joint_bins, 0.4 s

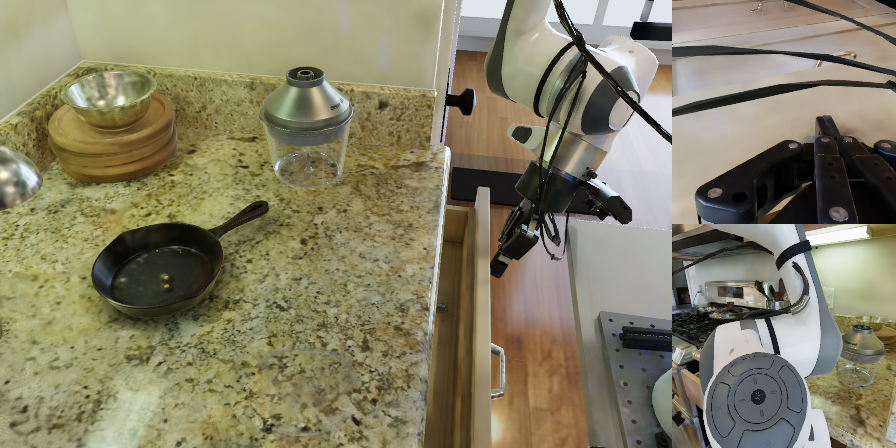R joints -14 20 -38 -154 76 135 -122, 238 -221 -69, 35 37 -86, -4 92 38, 0. Camera 315 467 517, 19 -77 -61, -97 -24 0

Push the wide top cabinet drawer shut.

116 142 140 138 160 101 96 0
